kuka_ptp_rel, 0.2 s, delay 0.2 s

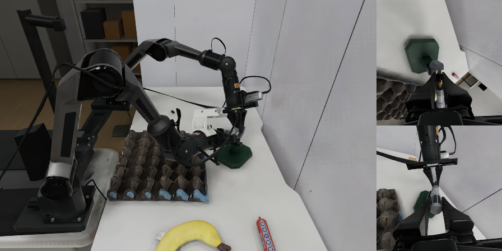R joints 10 110 -44 -44 -51 -6, 418 -98 149, 66 69 -31, 75 -54 38, 24. L joints -23 140 -126 -28 58 -64, 490 -17 118, 16 -54 -83, 73 -50 47, 11. Camera 285 -711 598, 3 83 -56, 100 -3 0

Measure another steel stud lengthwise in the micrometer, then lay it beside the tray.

R: PTP_REL {A1 0.10, A2 -0.47, A3 0.20, A4 0.34, A5 0.81, A6 3.36}
R: GRIP(17.4)
L: GRIP(0.2)
